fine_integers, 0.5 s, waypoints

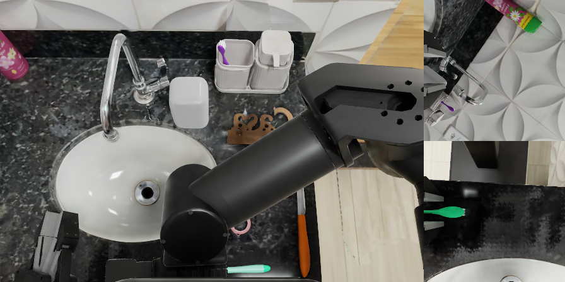R 156 37 15, 0 3 -100, 100 6 0, 26. L 227 235 173, 99 -11 2, -10 -79 60, 35. Camera 157 2 757, 33 0 -94, 1 -100 0
15598,3712,1522,-21325,-22722,-331,2609,22736,23517,17344,18190,5020,17948,3530

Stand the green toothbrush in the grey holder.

15616,3399,1475,-21266,-22830,-339,0,22736,23524,17315,18194,5022,17945,3586
